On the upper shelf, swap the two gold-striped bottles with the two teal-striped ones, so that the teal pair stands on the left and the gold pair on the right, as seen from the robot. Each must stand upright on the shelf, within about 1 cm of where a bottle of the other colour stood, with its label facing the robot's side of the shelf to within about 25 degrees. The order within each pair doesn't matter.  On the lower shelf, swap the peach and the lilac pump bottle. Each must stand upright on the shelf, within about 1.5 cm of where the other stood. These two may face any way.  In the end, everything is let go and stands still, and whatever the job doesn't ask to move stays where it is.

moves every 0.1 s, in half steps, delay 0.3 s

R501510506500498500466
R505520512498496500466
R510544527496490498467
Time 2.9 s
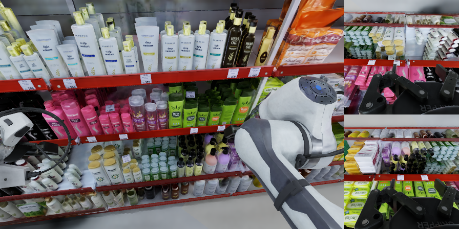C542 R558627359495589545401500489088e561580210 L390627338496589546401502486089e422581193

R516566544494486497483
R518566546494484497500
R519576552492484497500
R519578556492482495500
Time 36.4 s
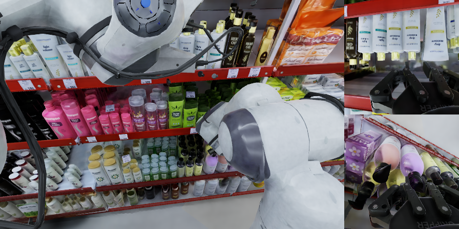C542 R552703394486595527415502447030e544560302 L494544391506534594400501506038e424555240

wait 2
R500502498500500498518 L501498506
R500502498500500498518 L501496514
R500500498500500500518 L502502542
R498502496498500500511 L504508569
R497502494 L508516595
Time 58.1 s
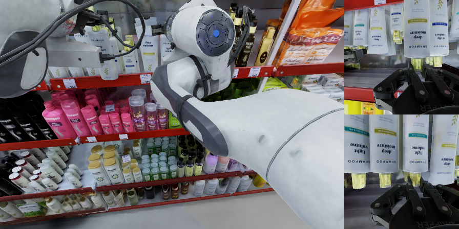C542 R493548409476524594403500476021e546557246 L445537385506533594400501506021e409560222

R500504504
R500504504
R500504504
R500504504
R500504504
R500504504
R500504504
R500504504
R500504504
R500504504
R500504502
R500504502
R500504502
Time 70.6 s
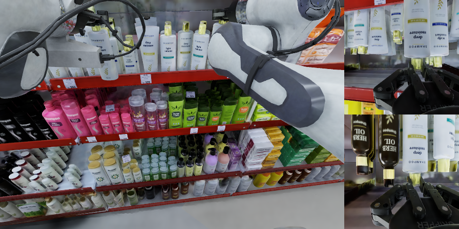C542 R538541414485530594401500484021e560557246 L445537385506533594400501506021e409560222

R497526494
R499528494
R499530494
R499524494
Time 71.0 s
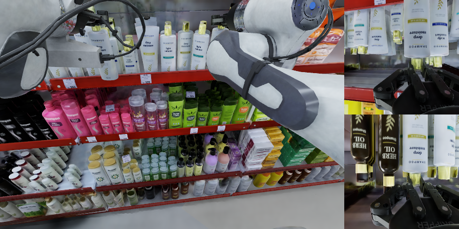C542 R537544415485530594401500484021e560557246 L445537385506533594400501506021e409560222

R497518494
R497514492
R497510492
R497510492
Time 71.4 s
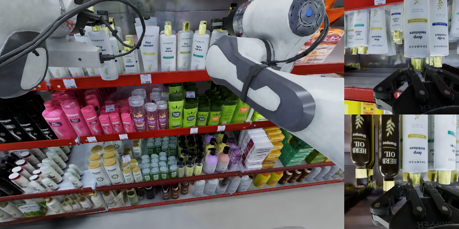C542 R538547415485530594401500484021e560557246 L445537385506533594400501506021e409560222

R497510492
R499510492
R499508492
R501504492
R501502492
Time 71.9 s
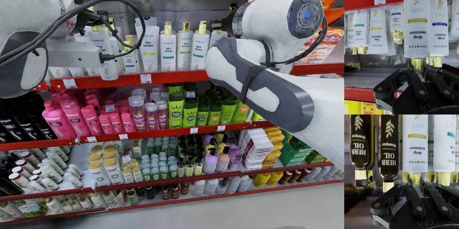C542 R537548415485530594401500484021e560557246 L445537385506533594400501506021e409560222

R501502492
R501502492
R501504492
R501504494
R500502496
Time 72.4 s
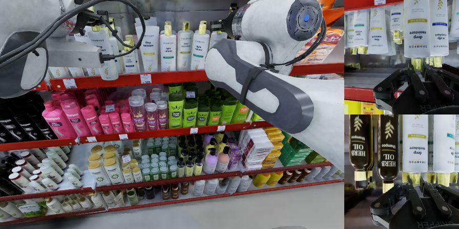C542 R537548415485529594401500484021e561557245 L445537385506533594400501506021e409560222

hold
hold
hold
hold
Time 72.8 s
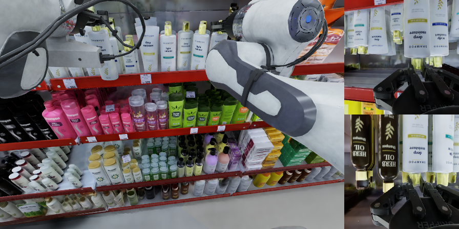C542 R537548414485529594401500484021e561558245 L445537385506533594400501506021e409560222

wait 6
R500502502498500498519
R500502502498500498519
R500502502498500498519
R500496502500502500511
R502478502
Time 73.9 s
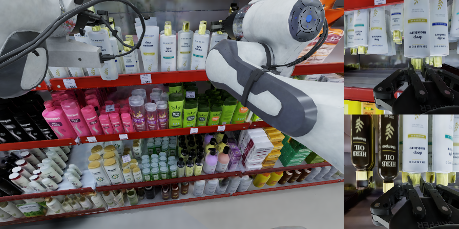C542 R537548414485530594401500484025e561558244 L445537385506533594400501506021e409560222

R502466500
R503454494
R503448490
R507460463
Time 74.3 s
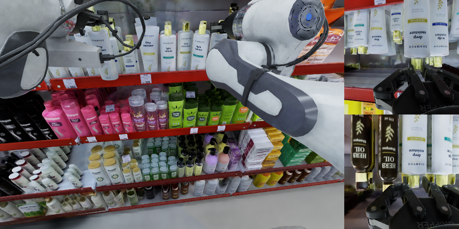C542 R537548414484531594401500483040e561558244 L445537385506533594400501506021e409560222

R512476439
R498490430500508500500
R486502428500516500500
R457514446498528500500
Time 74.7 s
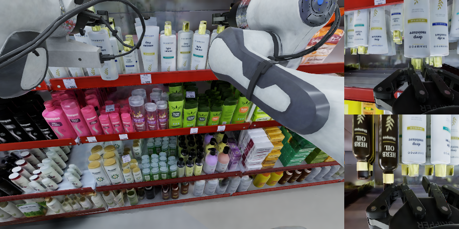C542 R537542412484531594401500483040e561558243 L445537385506533594400501506021e409560222

R435522466496540500500
R447524485496536500500
R450524498496540500500
R456516500498540502500
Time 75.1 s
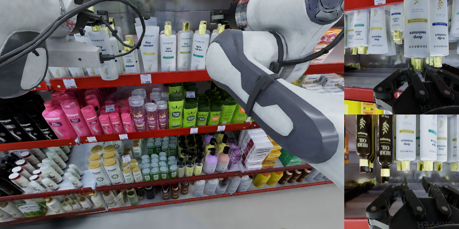C542 R533540402488531594401500487040e556561235 L445537385506533594400501506021e409560222

R471510513500536502500
R484504527500528500500
R507508555502520500500
R521514578502514500500
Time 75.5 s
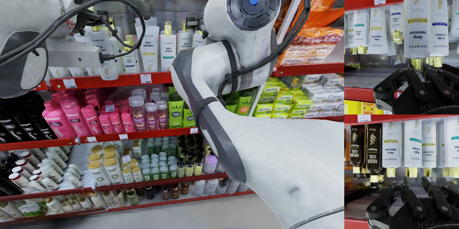C542 R522545401503535594400499503040e540563233 L445537385506533594400501506021e409560222

R523512582504510502500
R517510584504504502500
R508500567506502503500
R502494548506502505500
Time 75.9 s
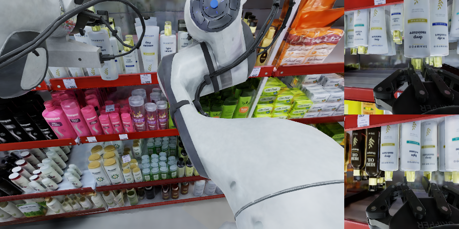C542 R521547404512536593401501512040e532564236 L445537385506533594400501506021e409560222

R499488534506502503500
R498486526508502503500
R500488524508502503500
R502490524506504503500
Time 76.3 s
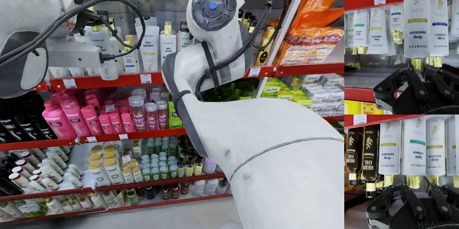C542 R522550411512537592401501512040e531562241 L445537385506533594400501506021e409560222

R502494522504502502460
R500496518504502502460
R501496512502500502462
R499498506500500502478
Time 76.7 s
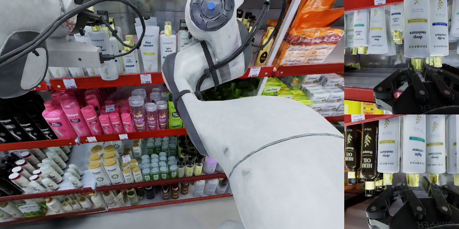C542 R522548412513535593401501513039e531561242 L445537385506533594400501506021e409560222

R500480500500500500479
R498462500500500500479
R500436500500500500479
R502416500
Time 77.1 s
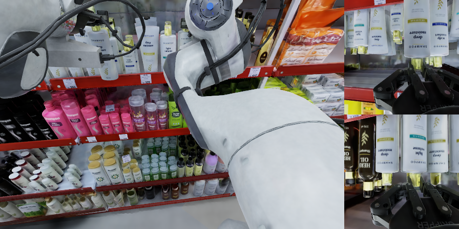C542 R522548414512534593401499514021e532560245 L445537385506533594400501506021e409560222

R505430494
R507452489
R509476467
R509492445
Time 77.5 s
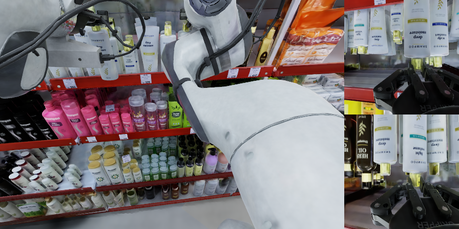C542 R521541414512534593401498514021e532560246 L445537385506533594400501506021e409560222

R509496419
R511498397496498496490
R510502390497498494490
R509508394498496496490
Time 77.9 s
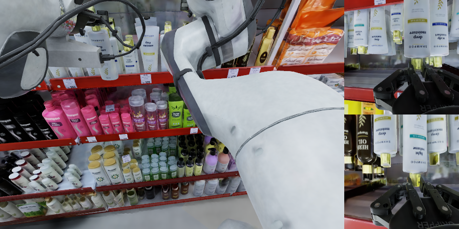C542 R522536414512533593401497514021e533560246 L445537385506533594400501506021e409560222

R495512417498486496490
R483516438500476496490
R468516453500462498490
R461514464502456498490
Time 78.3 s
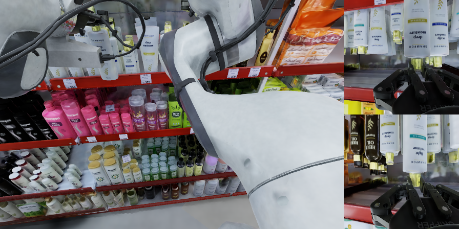C542 R521534404512533594401498513021e535562239 L445537385506533594400501506021e409560222

R465512469502460500490
R464510475502464500490
R466510481502466500490
R469508485502470500490
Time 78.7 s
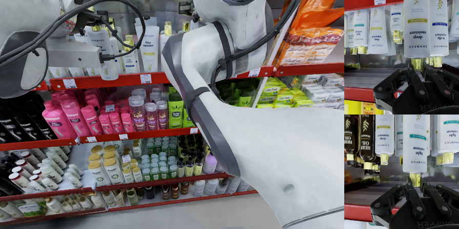C542 R517535400500532595400500500021e541562235 L445537385506533594400501506021e409560222

R473508488502472500490
R477506488502474502490
R477504488502474502490
R477504488502474502490
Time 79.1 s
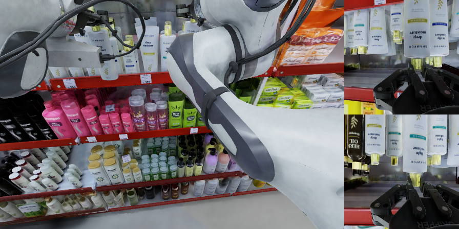C542 R512535398487531594401501486021e549561235 L445537385506533594400501506021e409560222

R481504486502480502490
R487506487502484502490
R493506487502490500490
R495504488502490500490
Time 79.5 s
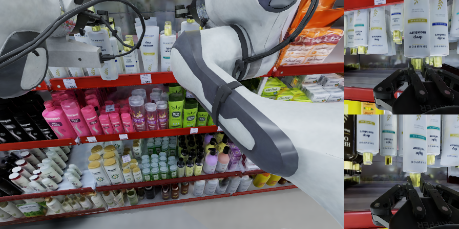C542 R509535398479531593403501478021e554561236 L445537385506533594400501506021e409560222

R497504488502492500490
R497504488502492502490
R499504488500494502490
R501504488
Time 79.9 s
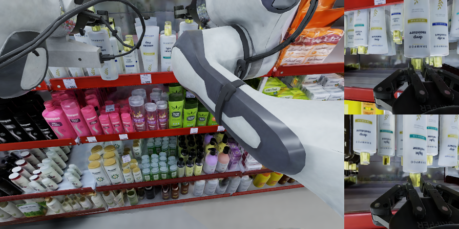C542 R508535398477531592403501475021e556560237 L445537385506533594400501506021e409560222

R501500488
R503500488
R503500488
R503500490
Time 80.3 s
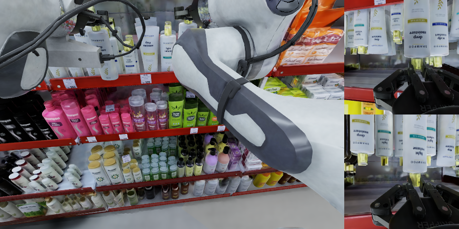C542 R508536398474530592404500472021e557560237 L445537385506533594400501506021e409560222

R503500492
R502502496
hold
hold
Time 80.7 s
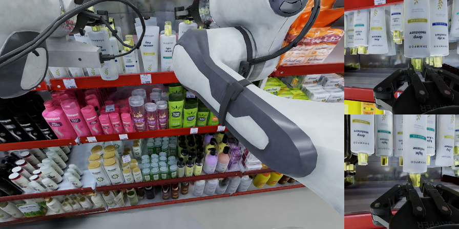C542 R508536397474530592404500472021e557561236 L445537385506533594400501506021e409560222

hold
hold
hold
R503502508
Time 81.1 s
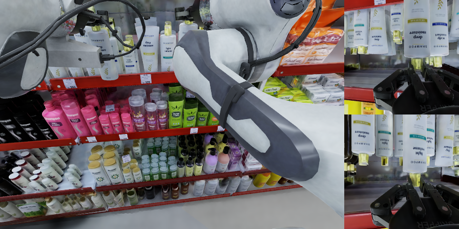C542 R508536397474530592404500472021e557561236 L445537385506533594400501506021e409560222

R505502514500500498490
R505502529
R504502541
R499502554
R494498566
R492492572
R489484577
R490482569
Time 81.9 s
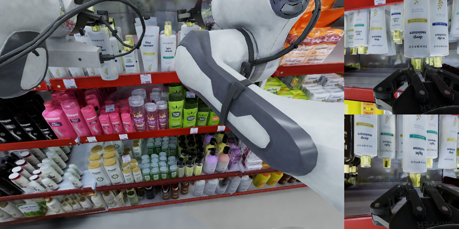C542 R510538399474532591404501473021e557560237 L445537385506533594400501506021e409560222

R490480561
R492480547
R493480535
R494482528
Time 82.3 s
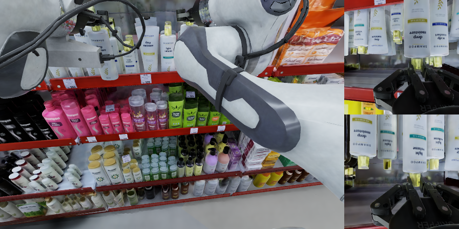C542 R509539405474532591404500473021e556558242 L445537385506533594400501506021e409560222

R494482524
R494486522
R494492520
R497508512
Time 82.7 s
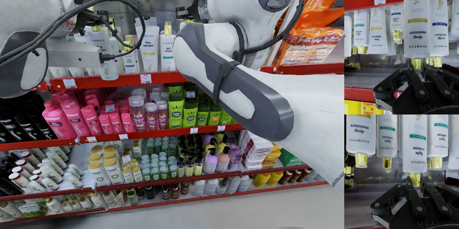C542 R509538408474531591404501473021e556557245 L445537385506533594400501506021e409560222

R497522506
R498536498
R499544492
R499548488
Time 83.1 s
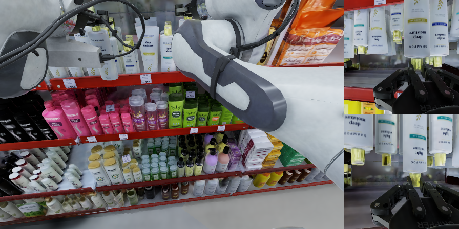C542 R508537411474530592404501472021e556556248 L445537385506533594400501506021e409560222

R497548486
R497542484
R498534482
R496530480
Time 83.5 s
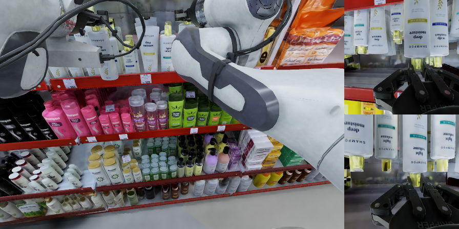C542 R508541412474530592404501473021e555556249 L445537385506533594400501506021e409560222

R496530480
R494530477
R494532477
R494526477
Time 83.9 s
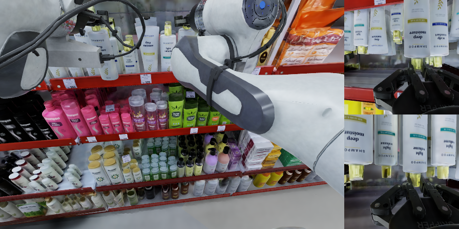C542 R508544413474530592404501473021e555556249 L445537385506533594400501506021e409560222

R496520478
R496516478
R496514478
R496514478
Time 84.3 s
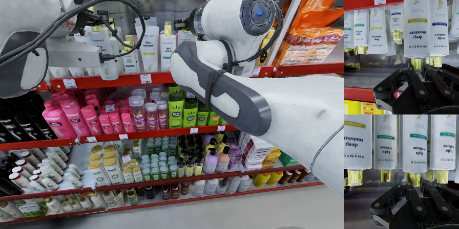C542 R508547413474530592404501472021e555556249 L445537385506533594400501506021e409560222

R496514478
R498512478
R502508478
R504504480
R503504486
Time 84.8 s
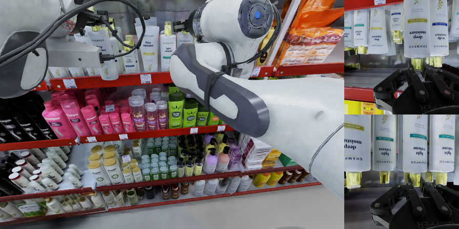C542 R507548413474530592404501472021e555556248 L445537385506533594400501506021e409560222

R503504492
hold
R500504504
R500504504
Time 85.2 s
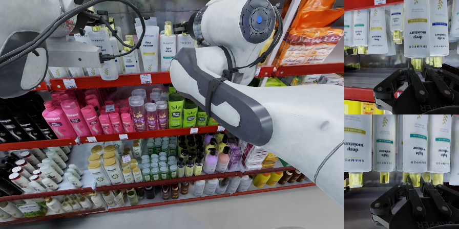C542 R507548410474529592404502472021e556557246 L445537385506533594400501506021e409560222

R500504504
R500504504
R500504504
R500504504
R500504504
R500504504
R500504504
R500502504
R500502504
R500502504
R500502504
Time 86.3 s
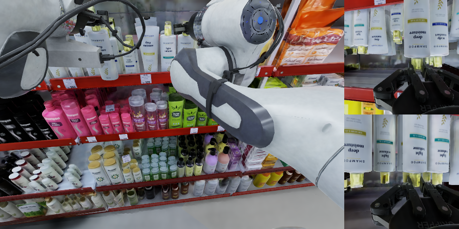C542 R507548409474530592404501472021e556557245 L445537385506533594400501506021e409560222

R500502504
R500502504
R500502504500500500519
R500502504500500500519
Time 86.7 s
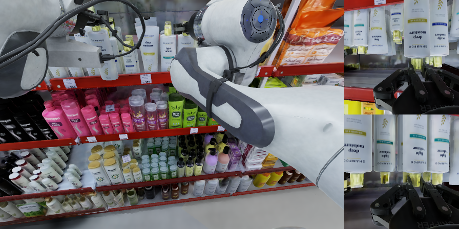C542 R507548409474530592404501472021e556557245 L445537385506533594400501506021e409560222

R500502504500500500519
R500496504502500500511
R500476500
R500460498
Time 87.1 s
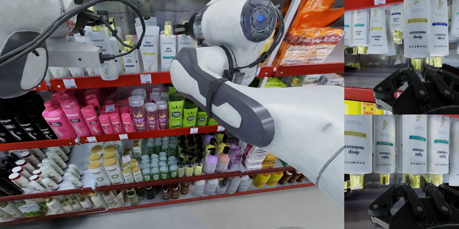C542 R507549410474531591404500472035e556557245 L445537385506533594400501506021e409560222

R501446490
R504442482
R514454455
R525470428
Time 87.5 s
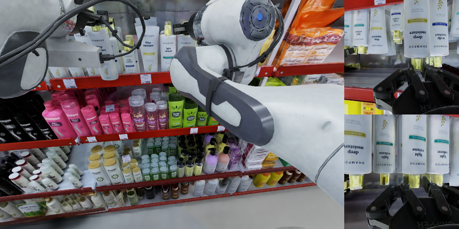C542 R507548410474531591404500472040e556557246 L445537385506533594400501506021e409560222

R530482416
R552492408
R571504408500504500500
R563510425
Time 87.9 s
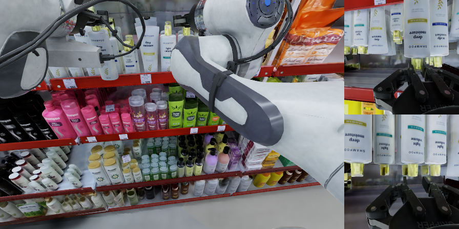C542 R508542406474531591404500472040e557558242 L445537385506533594400501506021e409560222

R574512440500504498500 L510500501
R581514453500504498500 L522500504
R592514460500504496500 L532500505
R575510467 L530500507
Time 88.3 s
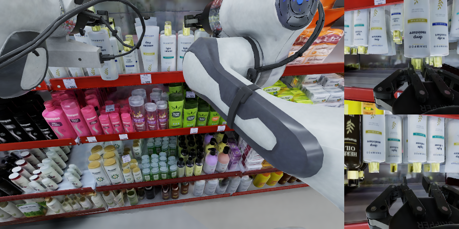C542 R516541398476531592403499475040e559561235 L445537385506533594400501506021e409560222

R575510465503502494540 L549500512
R578510463503502494540 L564500520
R588510462503504494540 L582498527
R574510462503502494534 L567494532500494502490
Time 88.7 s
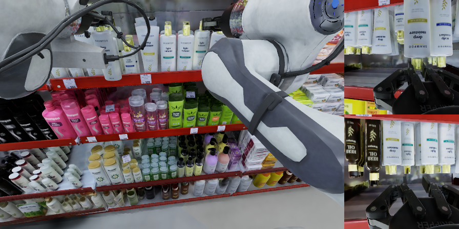C542 R528542396479532592402498479041e561564230 L449537384508533594400501508021e410560222

R578510461503502494522 L569488538500492502490
R582510461501504494510 L570486542500492502490
R590510462501504494500 L580486543500492502490
R575508465503504494500 L567488540500492502490
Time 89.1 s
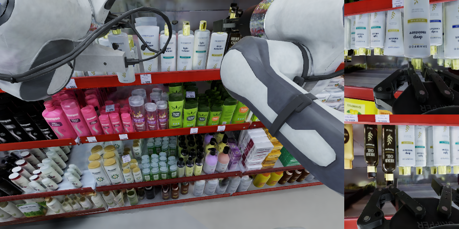C542 R540543394482533593402497482083e563566227 L460539384509533594400502509021e413559224

R580508463503504492500 L569488540500492502490
R584510463503504492500 L570488542500492502490
R594512462501506492500 L578486543500492500490
R579510465501504492500 L565486540498492500490
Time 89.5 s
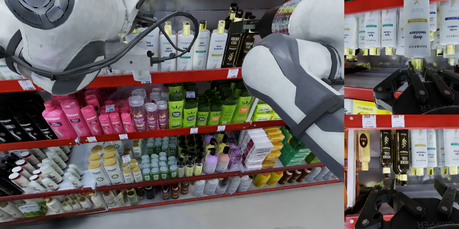C542 R552544392485533593401496485088e566568225 L472539386508532594400501508021e418557228

R578510463501506492500 L568486542498492500490
R575508465501506492500 L570486544498492500490
R584508463501506492500 L580486545500494500490
R571508466503504492500 L566486542
